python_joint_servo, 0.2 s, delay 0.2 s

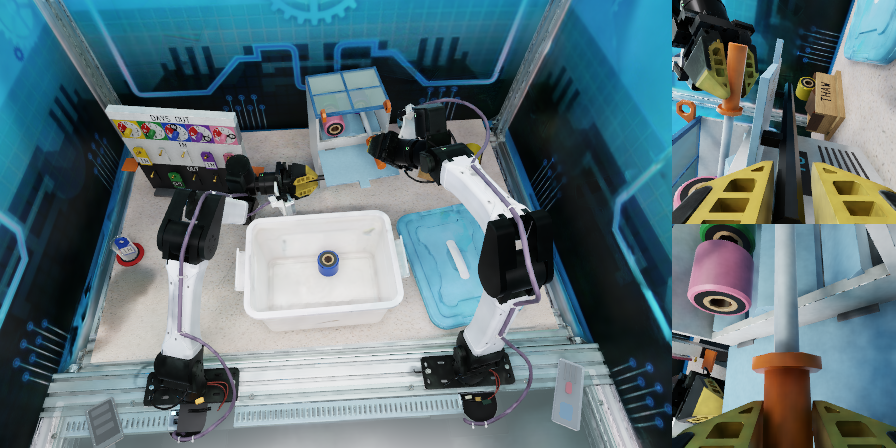R joints 11 102 84 -20 -26 32, 476 -132 219, 61 58 -55, 13 -75 -64, 21. L joints -14 135 78 67 74 70, 451 23 145, 2 -100 3, -20 -4 -98, 18. Camera -183 2 945, 53 -3 -85, -5 -100 0
right.servo_j([0.200, 1.776, 1.463, -0.349, -0.449, 0.551])
right.gripper.move(0.021)
left.servo_j([-0.252, 2.358, 1.354, 1.161, 1.298, 1.217])
left.gripper.move(0.018)

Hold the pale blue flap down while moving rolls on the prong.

right.servo_j([0.201, 1.781, 1.468, -0.367, -0.445, 0.552])
right.gripper.move(0.000)
left.gripper.move(0.017)
